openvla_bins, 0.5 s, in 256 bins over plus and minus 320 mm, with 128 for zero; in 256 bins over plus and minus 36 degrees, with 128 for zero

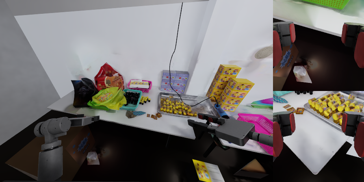R 469 224 742, -42 -1 91, 88 -27 40, 106. L -415 248 847, -1 18 98, 100 -1 1, 106. Base. Head 0 32. Camera 762, -2 -84 -54

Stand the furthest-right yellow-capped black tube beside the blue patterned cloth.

128 128 128 128 128 128 255 128 128 128 128 128 128 255 137 125 136 128 128
